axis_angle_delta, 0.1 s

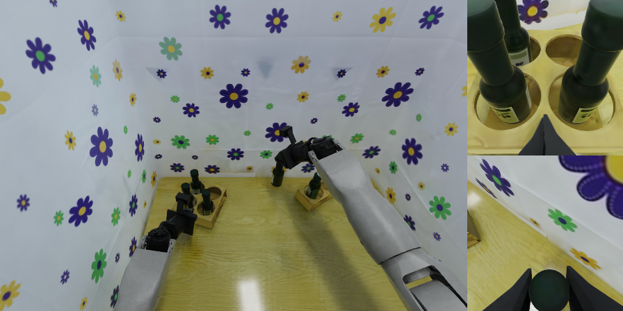R 800 -121 214, 59 46 -67, 62 -79 0, 31. L 653 211 76, 83 -30 -47, -34 -94 -1, 0. Base. Camera 156 62 808, 74 -1 -67, -1 -100 0

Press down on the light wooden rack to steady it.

right position: -0.4 2.8 0.2; rotation: 0.37 -0.18 0.91 1.6; gripper: 1.4
left position: -0.9 0.0 -1.6; rotation: 0.28 0.95 0.14 1.5
